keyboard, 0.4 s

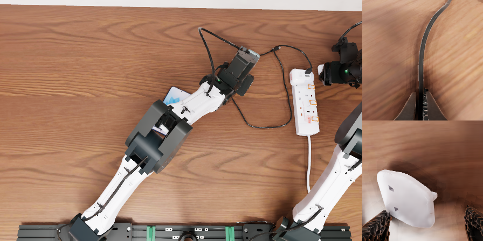R 509 882 460, -4 95 32, 100 3 2, 61. L 211 885 471, 41 69 60, 82 1 -57, 3. Camera 898, 2 94 33, 100 -2 0

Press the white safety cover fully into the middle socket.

R> a2 r11 x1 L> a1 f1 s1 x3
